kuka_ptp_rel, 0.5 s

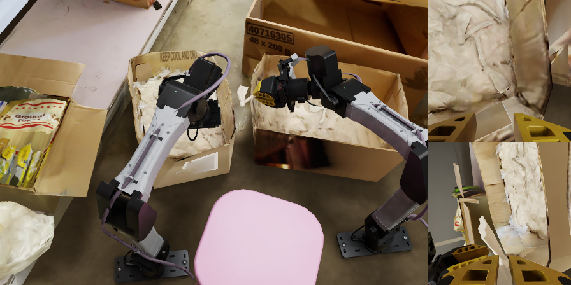R joints 26 89 76 -17 -41 70, 344 -13 286, 28 88 -38, -13 -35 -93, 6. L joints -33 86 98 -75 -4 -28, 286 134 277, 41 -18 -89, -11 -98 15, 26. Camera -310 177 1145, 51 -6 -86, -11 -99 0

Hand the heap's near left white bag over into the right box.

R: PTP_REL {A1 -8.99, A2 -6.50, A3 -7.86, A4 -1.26, A5 1.17, A6 -9.95}
R: GRIP(0.0)
L: PTP_REL {A1 0.84, A2 7.61, A3 2.04, A4 -1.48, A5 0.52, A6 -8.05}
L: GRIP(26.4)
